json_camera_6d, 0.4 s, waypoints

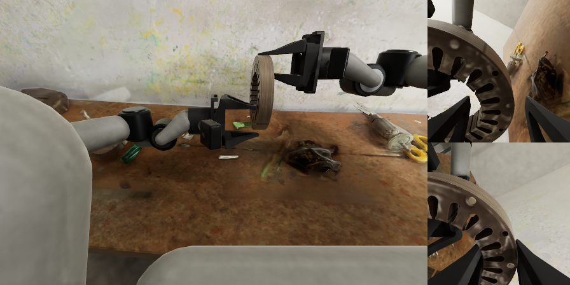R 93 -146 394, -100 1 1, -1 -94 -35, 31. L 84 -44 438, 100 0 1, -1 93 36, 55. Base. Camera 434, 0 -70 -72
{"right": {"position": [0.093, -0.146, 0.394], "rotation": [-0.007, 0.348, -0.937, -0.009, -0.937, -0.348], "gripper": 0.031}, "left": {"position": [0.084, -0.044, 0.438], "rotation": [0.009, 0.357, -0.934, -0.006, 0.934, 0.357], "gripper": 0.055}, "base": [0.000, 0.000, 0.000]}

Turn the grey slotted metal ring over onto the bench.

{"right": {"position": [0.094, -0.145, 0.395], "rotation": [-0.012, 0.342, -0.939, -0.018, -0.939, -0.342], "gripper": 0.000}, "left": {"position": [0.086, -0.044, 0.438], "rotation": [0.014, 0.357, -0.934, -0.010, 0.934, 0.356], "gripper": 0.049}, "base": [0.000, 0.000, 0.000]}
